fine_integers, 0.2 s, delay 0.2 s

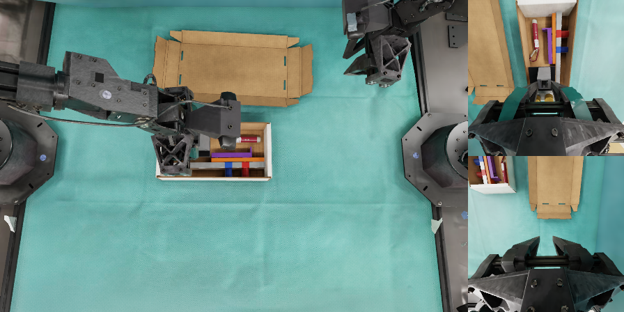R 173 -228 110, 0 33 -95, 100 -1 0, 31. L 20 82 75, -1 -19 -98, -100 0 1, 28. Camera -130 9 684, 20 -2 -98, 1 -100 2
17276,-22805,11039,-20549,-20267,-3383,3121,1987,8209,7508,21248,-21157,1902,2789

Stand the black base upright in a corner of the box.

17267,-22830,11018,-20567,-20253,-3371,3172,2611,9160,6197,21409,-21217,1663,0
